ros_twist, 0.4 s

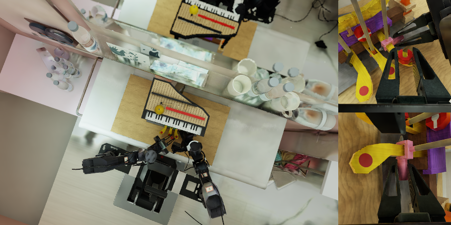R 323 -30 112, 51 66 -56, 72 3 69, 12. L 269 7 156, 76 -55 -35, -58 -81 2, 16. Camera 329 46 1296, 6 2 -100, 36 -93 0

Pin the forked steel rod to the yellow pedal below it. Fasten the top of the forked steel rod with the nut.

right_twist: {linear: {x: 0.009, y: -0.026, z: -0.005}, angular: {x: -0.03, y: 0.02, z: -0.08}}
right_gripper: {position: 0.024}
left_twist: {linear: {x: 0.000, y: 0.000, z: 0.000}, angular: {x: 0.00, y: 0.00, z: 0.00}}
left_gripper: {position: 0.001}
